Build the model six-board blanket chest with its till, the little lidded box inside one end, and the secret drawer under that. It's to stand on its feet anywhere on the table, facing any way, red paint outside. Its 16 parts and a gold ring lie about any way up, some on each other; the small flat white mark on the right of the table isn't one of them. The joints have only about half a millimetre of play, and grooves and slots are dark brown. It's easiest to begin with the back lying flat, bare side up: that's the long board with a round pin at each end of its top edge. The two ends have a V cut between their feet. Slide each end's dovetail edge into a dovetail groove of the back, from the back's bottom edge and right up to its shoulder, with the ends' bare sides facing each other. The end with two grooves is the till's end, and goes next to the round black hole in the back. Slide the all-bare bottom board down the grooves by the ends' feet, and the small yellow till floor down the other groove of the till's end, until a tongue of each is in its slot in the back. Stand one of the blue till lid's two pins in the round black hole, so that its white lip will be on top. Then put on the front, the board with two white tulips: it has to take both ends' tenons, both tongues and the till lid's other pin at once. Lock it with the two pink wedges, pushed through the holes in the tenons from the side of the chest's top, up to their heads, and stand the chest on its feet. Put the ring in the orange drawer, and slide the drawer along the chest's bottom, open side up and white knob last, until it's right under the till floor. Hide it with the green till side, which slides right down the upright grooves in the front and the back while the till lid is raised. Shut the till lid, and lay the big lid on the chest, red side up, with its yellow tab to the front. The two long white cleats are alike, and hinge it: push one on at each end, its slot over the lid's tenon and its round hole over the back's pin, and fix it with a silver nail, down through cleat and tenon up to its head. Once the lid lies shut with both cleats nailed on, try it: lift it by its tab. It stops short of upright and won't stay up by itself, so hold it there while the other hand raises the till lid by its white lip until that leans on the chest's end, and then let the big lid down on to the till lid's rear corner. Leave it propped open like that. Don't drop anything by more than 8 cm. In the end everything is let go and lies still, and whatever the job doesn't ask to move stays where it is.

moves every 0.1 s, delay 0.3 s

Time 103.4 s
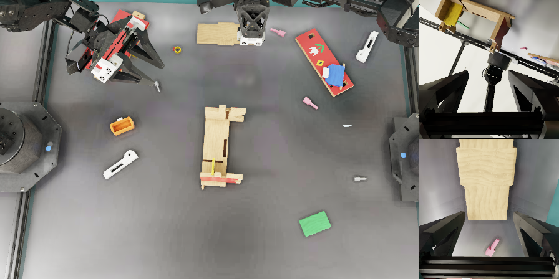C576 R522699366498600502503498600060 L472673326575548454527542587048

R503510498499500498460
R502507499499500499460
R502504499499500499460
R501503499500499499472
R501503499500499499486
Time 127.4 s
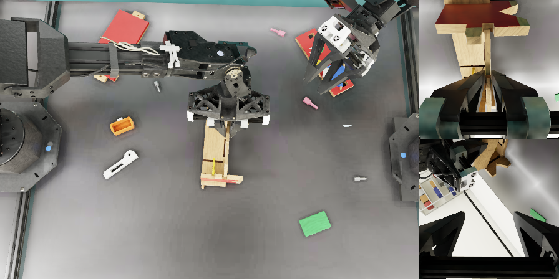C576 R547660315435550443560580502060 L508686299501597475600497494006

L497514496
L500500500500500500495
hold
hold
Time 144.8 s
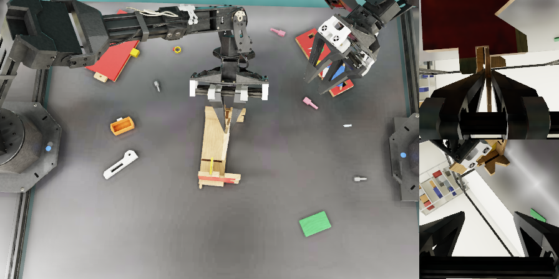C576 R547660315435550443560580502060 L508683300497559420599493491006

L496521503498499504495
L495525503499499504495
L500500500500500500495
hold
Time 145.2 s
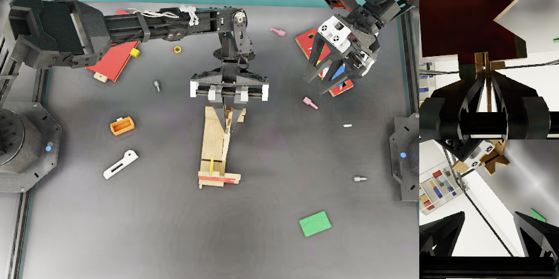C576 R547660315435550443560580502060 L509684300498559419599492491006

L499502501
L499503501
L500502501
L499499502501498503495
L499495502501496505495
L499489502501497503495
L499484502
L499481502
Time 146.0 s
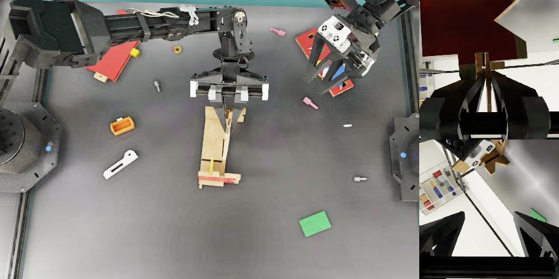C576 R547660315435550443560580502060 L509684300498559419600494493006

L499481502
L498480503
L498481503
L499481503
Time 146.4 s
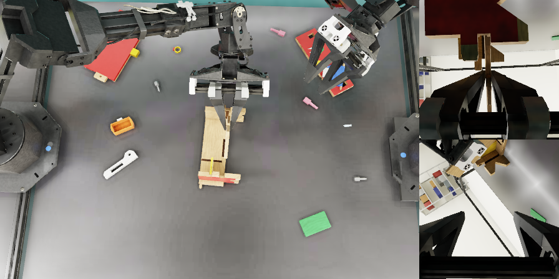C576 R547660315435550443560580502060 L508679300498559420600496494006

L499483504
L499489503
L500493503
L500497503
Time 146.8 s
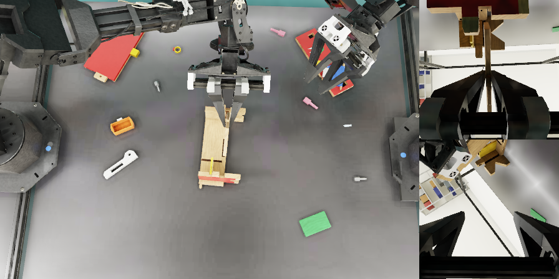C576 R547660315435550443560580502060 L508674300497560420600496494006

L500496503
L500497503
L500498503
L500499503
hold
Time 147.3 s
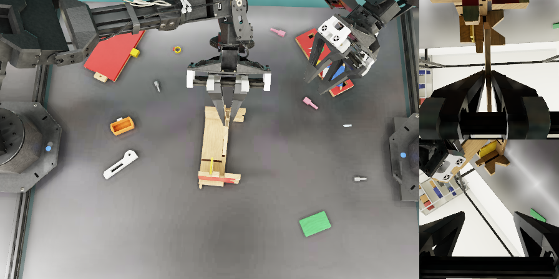C576 R547660315435550443560580502060 L508672300497560420600496493006

hold
hold
hold
L500503500
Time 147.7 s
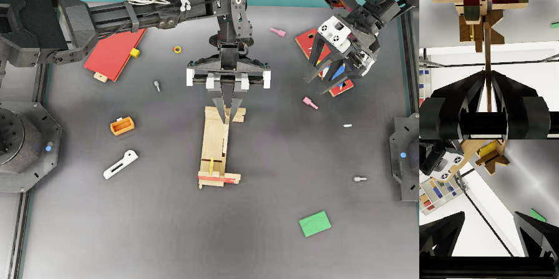C576 R547660315435550443560580502060 L508671301498559420600496494006

L500506501
L500507501
L499509500
L498512499
L497513499
L497515499
L496516500
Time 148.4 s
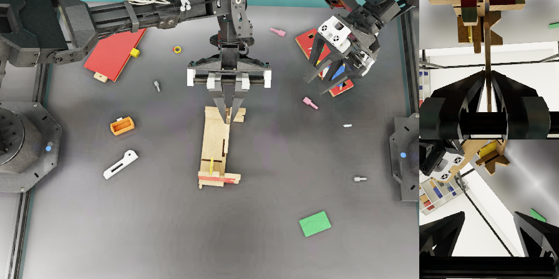C576 R547660315435550443560580502060 L508672301499560420600495495006

L496517500
L496518500
L496519499
L496518499
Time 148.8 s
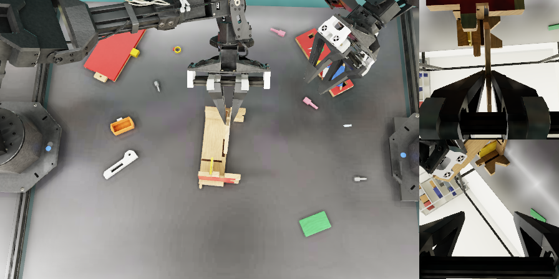C576 R547660315435550443560580502060 L508673301500560420600494495006

L496517499
L496516499499500503495
L496516499499500503495
L497515500499500503495
